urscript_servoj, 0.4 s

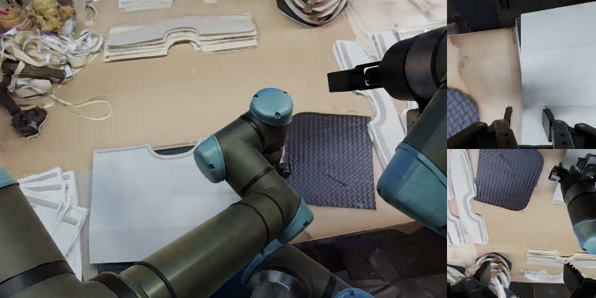R joints 45 -128 110 -95 -70 -42, 370 -290 428, 49 0 -87, -2 100 -1, 88. L joints 29 -73 112 -123 -100 -51, 315 -148 50, -21 4 -98, 16 99 0, 40. Camera 114 -23 899, 35 -6 -94, -18 -98 0
servoj([0.7861, -2.2354, 1.9259, -1.6514, -1.2208, -0.7262]) # right
rq_move(0) # right
servoj([0.5013, -1.2687, 1.9616, -2.1461, -1.7440, -0.8840]) # left
rq_move(138) # left

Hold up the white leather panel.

servoj([0.4551, -1.2221, 1.8782, -1.9994, -1.6613, -0.9480]) # left
rq_move(137) # left
